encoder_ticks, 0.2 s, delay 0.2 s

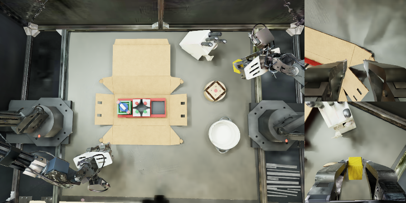R joints -61 -30 54 14 35 -9, 231 -298 129, 36 38 -85, 53 -84 -15, 28. L joints -41 0 44 29 56 17, -93 217 54, 35 -19 -92, -22 93 -28, 27. Camera 4 4 860, 10 3 -99, 2 -100 -3
1354,1710,2666,2203,2447,1944,28,1576,2046,2549,2377,2691,2244,27

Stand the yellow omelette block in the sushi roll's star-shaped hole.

1477,1715,2714,2299,2304,1881,12,1477,1980,2658,2461,2680,2194,28
